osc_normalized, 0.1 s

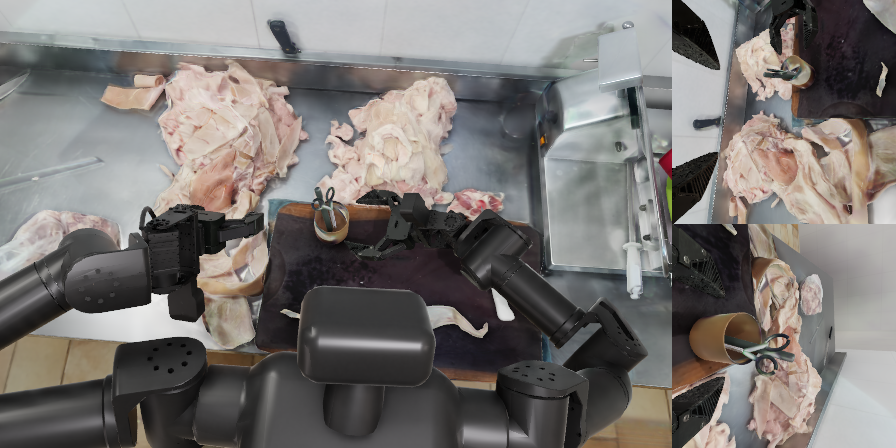R 416 32 112, 17 90 -40, 98 -19 0, 95. L 342 230 328, 62 -18 -77, 9 98 -16, 95. Camera -24 22 1250, 36 2 -93, 8 -100 1

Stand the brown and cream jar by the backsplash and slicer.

[0.003, 0.026, -0.012, 0.002, 0.003, -0.010, -0.99, 0.000, 0.000, 0.000, 0.000, 0.000, 0.000, -0.99]
